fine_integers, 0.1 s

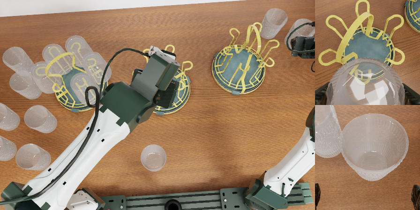R 503 -506 98, 74 -5 -68, -8 -100 -2, 92. L 312 25 254, 57 -19 -80, -38 -92 -6, 68. Camera 15 32 903, 34 0 -94, -6 -100 -2
50263,-50621,9805,28600,-1235,12575,9245,31191,2458,25429,28504,-5970,9691,6809

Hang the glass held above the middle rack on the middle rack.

52467,-51444,10666,28088,-1316,13111,9340,31383,2773,24725,28494,-5955,9702,2705
